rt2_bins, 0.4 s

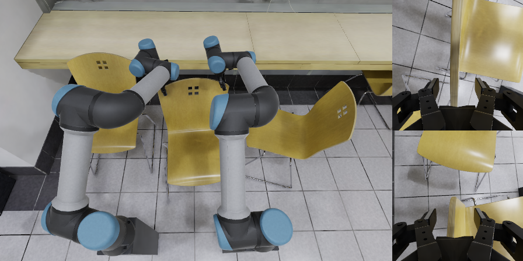R 783 -212 72, -9 -34 -94, -100 6 8, 55. L 751 141 61, -14 -19 -97, -95 -26 19, 53. Camera -81 -11 988, 51 -3 -86, -2 -100 2

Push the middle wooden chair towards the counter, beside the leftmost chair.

0 128 128 128 128 128 128 87 128 128 128 128 129 128 88
